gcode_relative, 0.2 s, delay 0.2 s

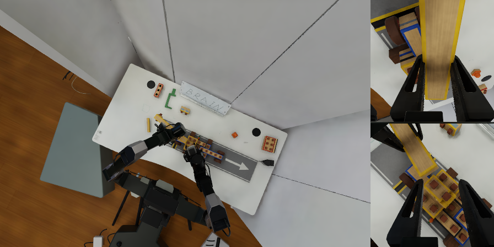R 342 -35 202, 57 53 -63, 70 -72 3, 46. L 374 63 152, 22 -20 -95, 94 -22 26, 31. Camera 330 -4 1430, 10 4 -99, 41 -91 0

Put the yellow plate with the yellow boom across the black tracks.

T1 G91 G1 X0.5 Y-1.0 Z-0.5 A0.8 B-3.9 C7.0 S45.0
T2 G91 G1 X0.0 Y0.0 Z0.0 A0.0 B0.0 C0.0 S0.1
